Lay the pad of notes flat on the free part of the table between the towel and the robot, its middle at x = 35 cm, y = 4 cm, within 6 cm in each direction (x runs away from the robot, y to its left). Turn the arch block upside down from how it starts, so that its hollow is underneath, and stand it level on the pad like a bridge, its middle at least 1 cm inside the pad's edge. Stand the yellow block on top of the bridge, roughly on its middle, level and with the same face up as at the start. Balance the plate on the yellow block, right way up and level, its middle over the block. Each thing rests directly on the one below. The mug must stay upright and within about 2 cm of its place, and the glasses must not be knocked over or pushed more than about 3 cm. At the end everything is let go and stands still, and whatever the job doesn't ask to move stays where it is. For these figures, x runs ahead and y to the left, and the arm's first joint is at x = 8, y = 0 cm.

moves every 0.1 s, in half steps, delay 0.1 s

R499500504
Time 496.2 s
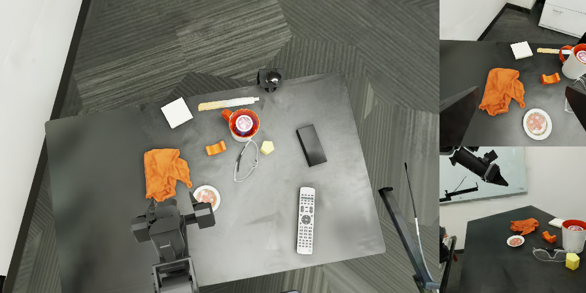C581 R473734259485567573598498522087

R496502518498498499500
R492506540496496499500
R489510560497494497500
R485518575497492497500
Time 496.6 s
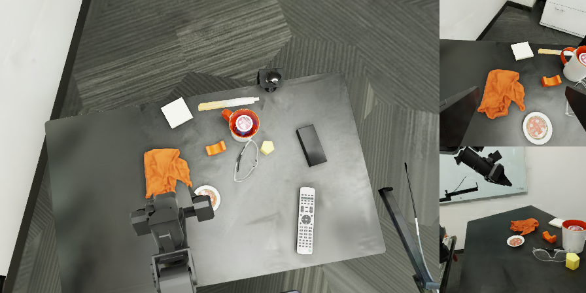C581 R472735265484568572597498523087

R485528588495490496500
R484540601493488495500
R485554610492488497500
R488566613492488497500
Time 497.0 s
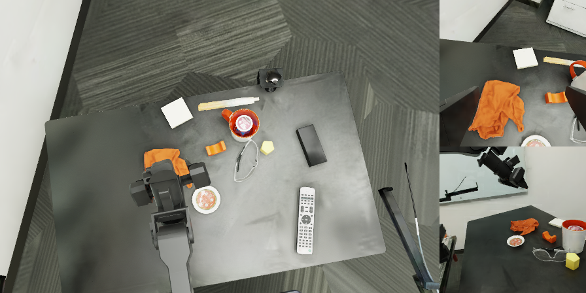C581 R469742283481572567595497530087

R490580614492486497500
R493592611492486497500
R496600603494488498500
R500608592494488498500
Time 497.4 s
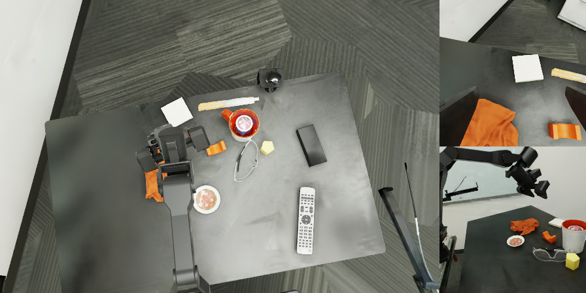C581 R467763307476576560592498540087

R501608579496488499500
R505602568496490499500
R503592555496490500500
R504580540496492500500
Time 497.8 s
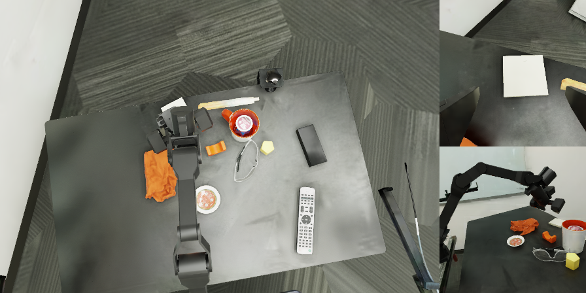C581 R468782320473578556589499545087

R503560527498494499500
R503534516
R502512507
hold
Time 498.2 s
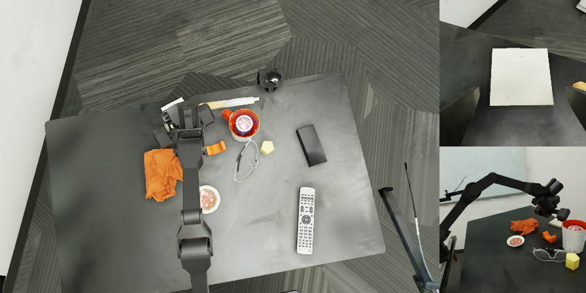C581 R469793324471579554588500548087

hold
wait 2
R496504505
R494510511
R493512512
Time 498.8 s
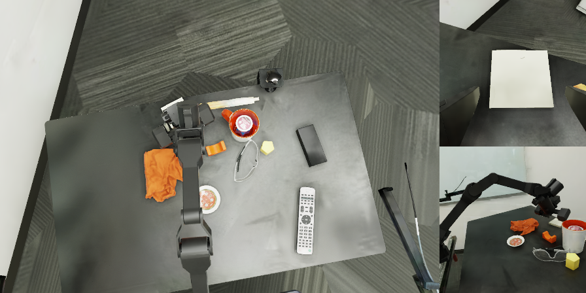C581 R468793325471579554587499548087

R497506508
R498506506
R497508508
R497510508
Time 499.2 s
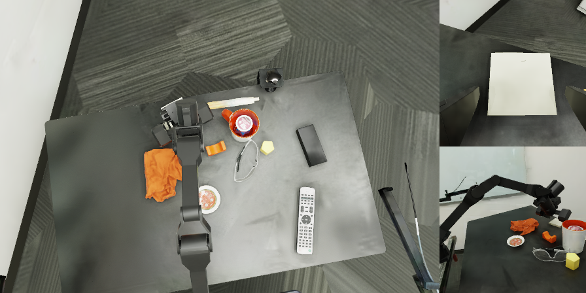C581 R468795327471579554587499549087

R497508508
R498506506
R498504506
R498504506
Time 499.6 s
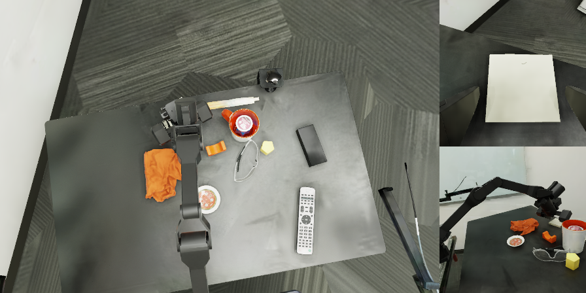C581 R467797328471579554587499549087

R500508506
R498506506
R498506506
R498506506
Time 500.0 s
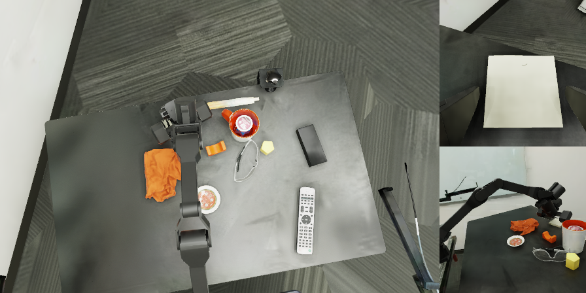C581 R466798329471579554587499549087

R498508506
R498508506
R496508505
R498506506
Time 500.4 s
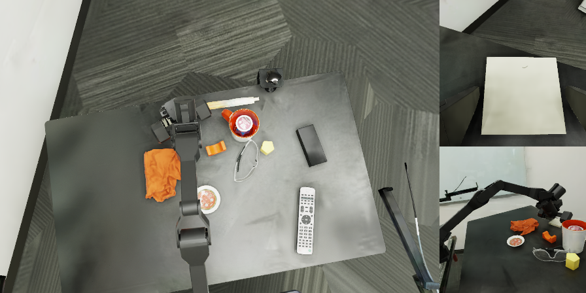C581 R466799330471579554587499549087

R499504504
hold
hold
hold
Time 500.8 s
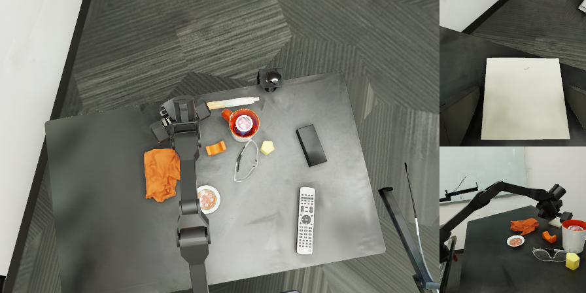C581 R465800330471579554587499549087

hold
R501502498500500500478
R501500498500500500478
R500480487499500502491
R498462476500500500493
R495446456502500501493
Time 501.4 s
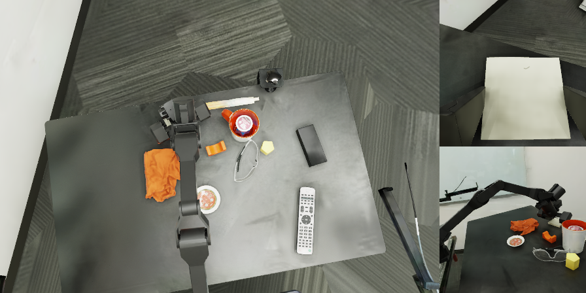C581 R466798329471579553587500549072

R493440438502500501493
R494464457
R499486487
hold
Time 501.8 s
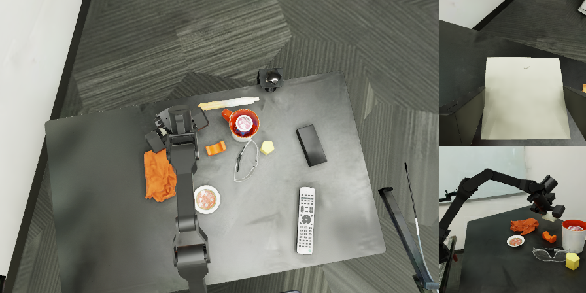C581 R464789320470579554587499549072

hold
hold
hold
R499500497
R492496488
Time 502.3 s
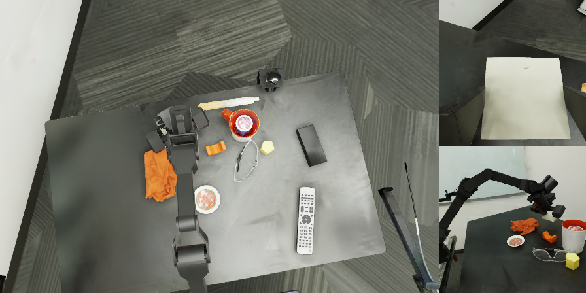C581 R465789320470579554587499549072

R486488476
R478484462
R474480450498500499490
R472478438
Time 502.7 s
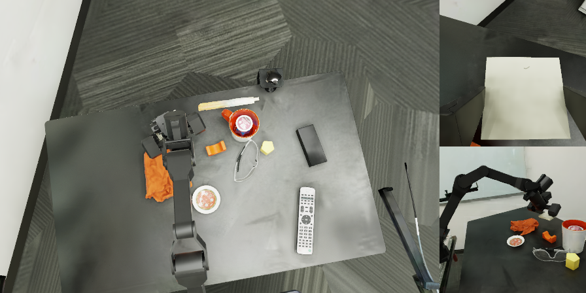C581 R461787315471579554587499549072

R470478425498502499504
R470480414
R473484407
R478490398499502502500
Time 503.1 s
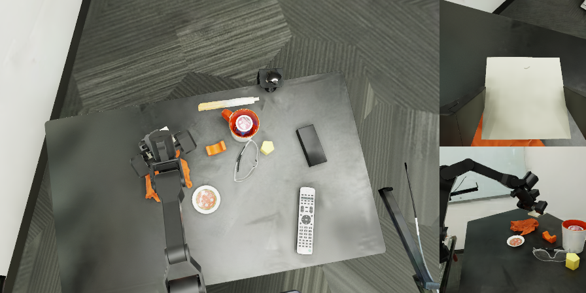C581 R455782299471580553588499548072

R482494391
R486502386497502501490
R493506387
R498514389500502500504
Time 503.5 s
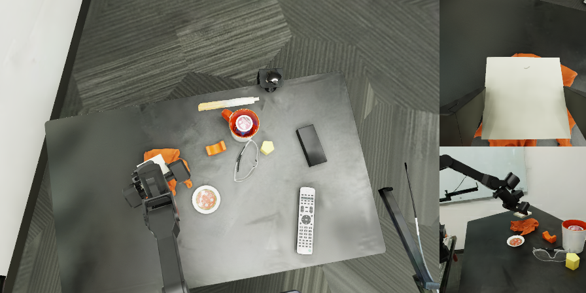C581 R452780277471580553588500547071

R505520393
R509524401
R510528408
R513530419
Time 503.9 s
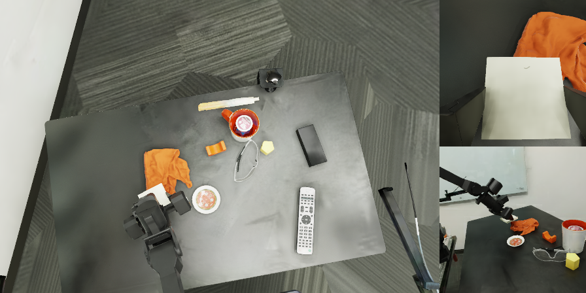C581 R453784257472580554588500547072

R512528432
R512522445502502501500
R510518461
R506512477
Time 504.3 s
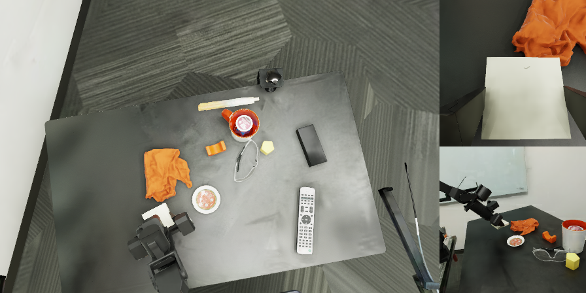C581 R456789244472579554589499546072

R503504492
hold
hold
hold
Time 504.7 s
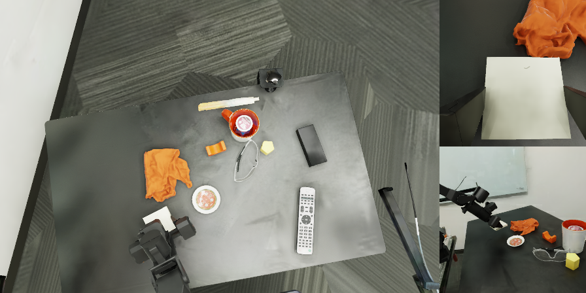C581 R456790242472579555589499546072

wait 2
R500512500
R500524500
R500530500
R500530500
R500518500
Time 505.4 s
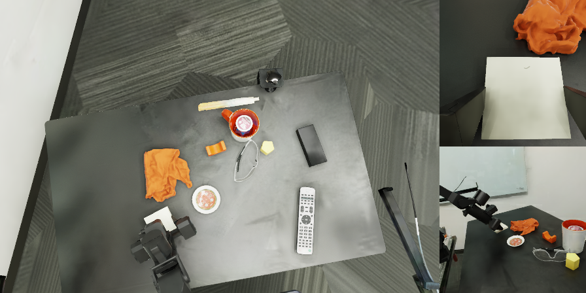C581 R456794242472579555589499546072

R499516502
R499520502
R500524500
R500518500
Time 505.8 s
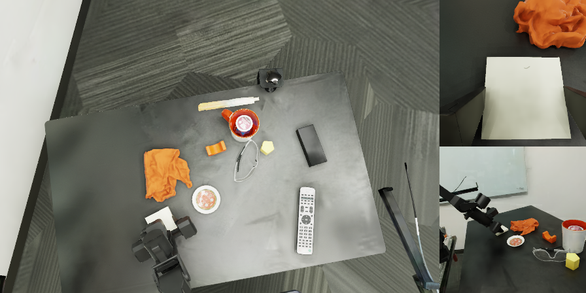C581 R456799242472579555589499546072

R500508500499500502516
R500502500500500500516
R502500501500500500510
hold
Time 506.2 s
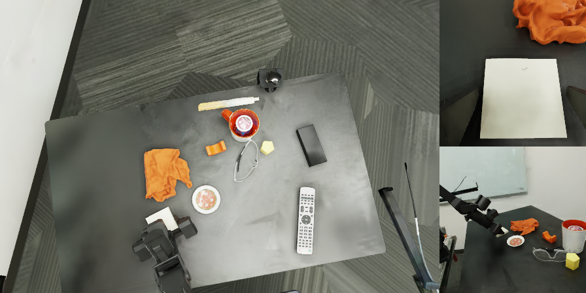C581 R456800242472579555589500546087

hold
hold
hold
R500472500
R500442500
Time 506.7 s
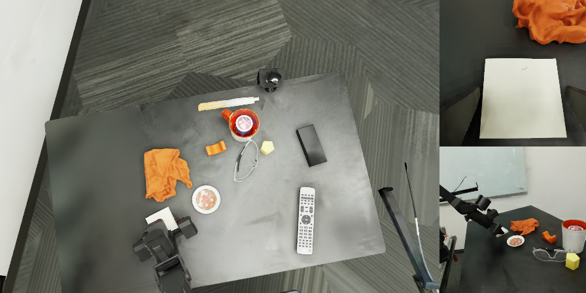C581 R456799242472579555589500546086

R499416502
R501410498
R501444498
R501482498
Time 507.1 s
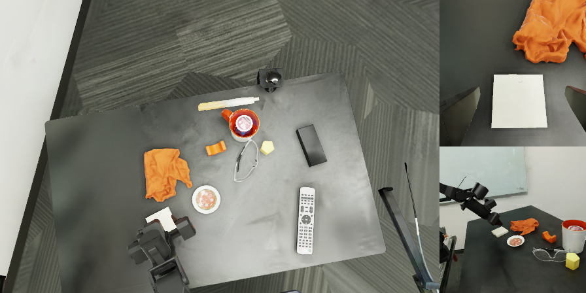C581 R456784242472579555589500546086

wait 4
R501500503
R502496511500498494500
R503492520500494487500
R505488527500490483500
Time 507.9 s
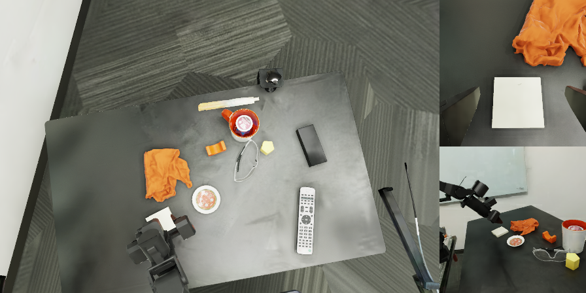C581 R456783243474580554588497548086

R508486537502488477500
R511484547501484473500
R515486552499482468500
R517486559498478465500
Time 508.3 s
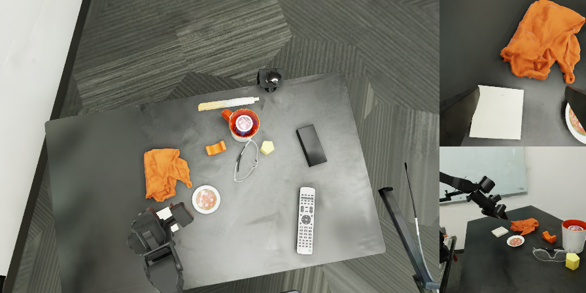C581 R458780251481583552582484555086

R520488563497476463500
R524488568496472460500
R528490570494470457500
R529496571490468458500
